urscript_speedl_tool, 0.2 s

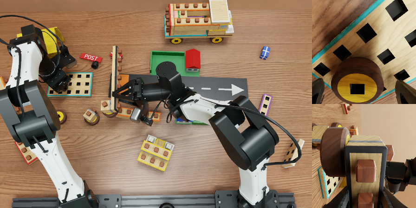R -116 767 304, -98 18 -4, -18 -98 -1, 31. L -351 869 398, 0 100 1, 76 1 -65, 78. Camera 908, 1 94 34, 100 -1 0

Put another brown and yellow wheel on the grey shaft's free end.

speedl(in_tool([0.000, 0.000, 0.000, 0.00, 0.00, 0.00]), a=5) # right
rq_move(207) # right
speedl(in_tool([-0.001, 0.004, 0.004, 0.00, 0.00, 0.00]), a=5) # left
rq_move(45) # left
